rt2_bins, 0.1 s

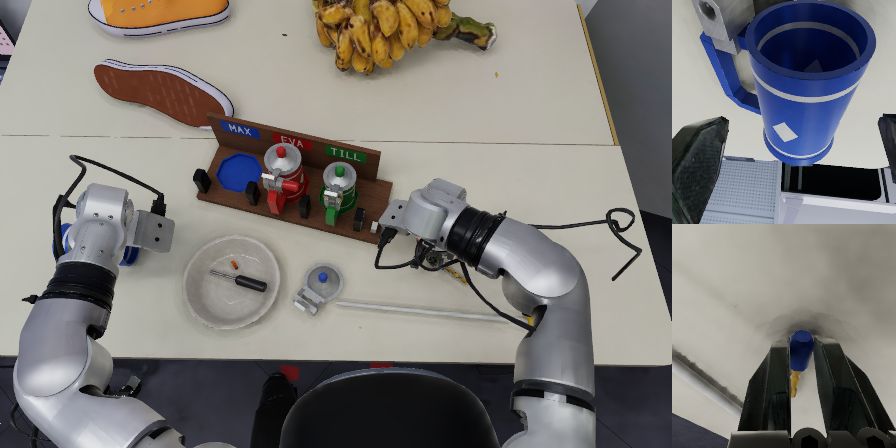R 291 -146 15, -11 -14 -98, 81 -59 -1, 13. L 333 375 69, 14 46 -88, -99 10 -11, 81. Camera 79 30 678, 39 -2 -92, -5 -100 0

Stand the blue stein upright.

0 129 129 133 131 126 129 255 128 130 126 128 128 128 0
